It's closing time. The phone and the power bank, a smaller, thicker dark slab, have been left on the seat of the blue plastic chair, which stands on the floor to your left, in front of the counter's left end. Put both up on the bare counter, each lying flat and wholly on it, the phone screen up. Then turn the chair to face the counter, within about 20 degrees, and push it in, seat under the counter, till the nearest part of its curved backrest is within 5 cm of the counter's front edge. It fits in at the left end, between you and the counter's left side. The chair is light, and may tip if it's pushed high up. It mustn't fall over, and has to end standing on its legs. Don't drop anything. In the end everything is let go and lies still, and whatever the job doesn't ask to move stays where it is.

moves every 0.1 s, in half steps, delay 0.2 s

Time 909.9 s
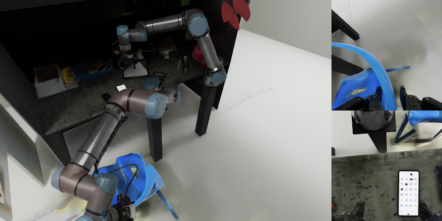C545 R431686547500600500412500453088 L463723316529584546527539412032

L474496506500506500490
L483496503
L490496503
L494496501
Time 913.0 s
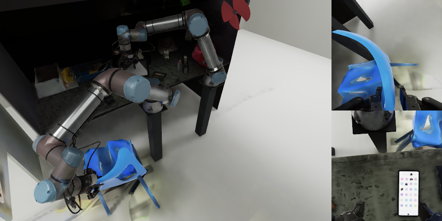C545 R431686547500600500412500453088 L418723348526583549531541414032

L445504579
L445504579
L447504580
L445504581
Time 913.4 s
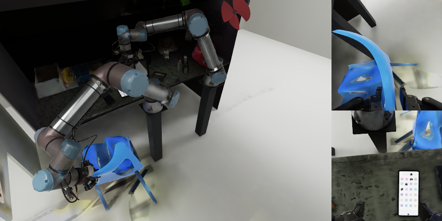C545 R431686547500600500412500453088 L412723357526583549531541414032

L445504581
L445504581
L444504580
L444504580
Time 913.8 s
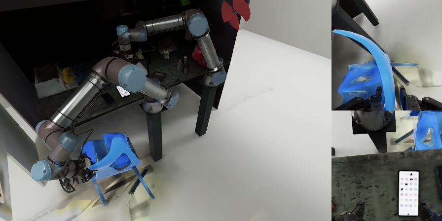C545 R431686547500600500412500453088 L406723367526583549531541414032

L444504580
L447502580
L447502580
L447502580
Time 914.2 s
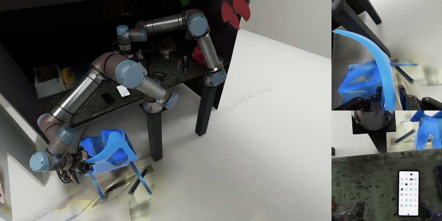C545 R431686547500600500412500453088 L399723376526583549531541414032

L445504581
L445504581
L445504581
L444504580
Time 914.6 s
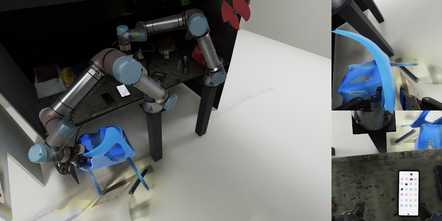C545 R431686547500600500412500453088 L393723386526583549531541414032

L444504580
L500500500
L500500500
L509502487
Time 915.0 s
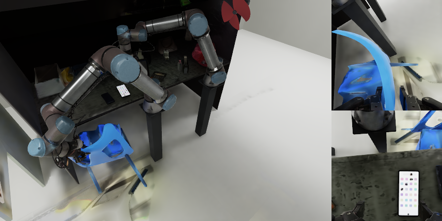C545 R431686547500600500412500453088 L388723393526583549531541414032

L512502484
L505502489
L502504494
L501504496
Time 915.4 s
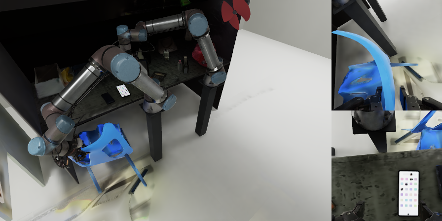C545 R431686547500600500412500453088 L388723393526583549531541414032

hold
hold
hold
hold
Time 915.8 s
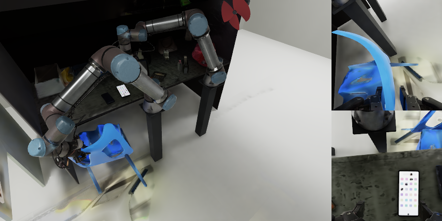C545 R431686547500600500412500453088 L389723392526583549531541414032

hold
L490500510500502500490
L480500517
L471502526500504500490
L473504523
L473504527500504500490
L473506530
